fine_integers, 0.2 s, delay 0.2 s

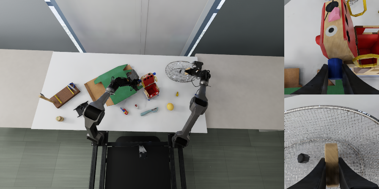R 590 -438 82, 58 17 -79, 1 -98 -20, 15. L 431 15 164, 38 -63 -68, -86 -51 -1, 20. Camera 0 0 1108, 32 -2 -95, 3 -100 3
59017,-43769,8150,-27986,746,-9036,1534,43093,1463,16357,22330,-12788,9795,1979

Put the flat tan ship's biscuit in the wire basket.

58868,-43932,7829,-28007,770,-8903,3658,43093,1463,16356,22330,-12788,9795,0
